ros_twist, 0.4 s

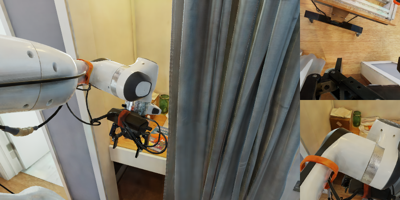R 290 39 350, -30 11 -95, -26 95 19, 86. Camera -43 -311 793, 74 52 -43, 57 -82 -2

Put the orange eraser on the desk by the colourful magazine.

twist: {linear: {x: 0.091, y: 0.037, z: -0.018}, angular: {x: -0.08, y: -0.20, z: 0.00}}
gripper: {position: 0.086}
